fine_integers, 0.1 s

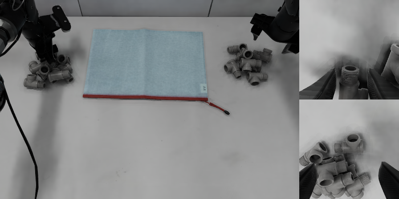R 526 -314 100, 28 -9 -96, -51 -86 -7, 73. L 545 297 16, 17 0 -98, -85 -50 -15, 37. Camera 38 -5 703, 46 1 -89, 2 -100 0
52648,-31440,9984,29831,-8274,4603,7266,54478,29655,1589,-26358,15238,-2287,3725

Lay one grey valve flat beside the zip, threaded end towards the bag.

52649,-31439,9984,29831,-8274,4603,7360,54753,29653,1284,-26356,15070,-2424,3188
